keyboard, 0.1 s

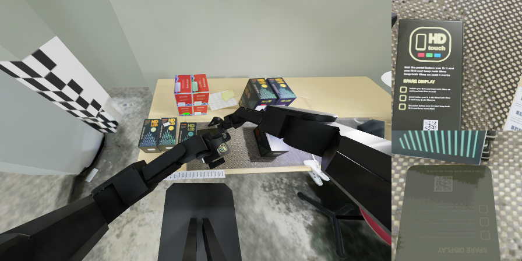R 93 600 336, -77 63 -9, -13 -1 99, 89. L 90 500 174, 51 84 20, 38 -1 -92, 98. Base. Camera 627, 0 87 50, 100 0 0

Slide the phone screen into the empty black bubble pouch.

R> f3 s1 z2
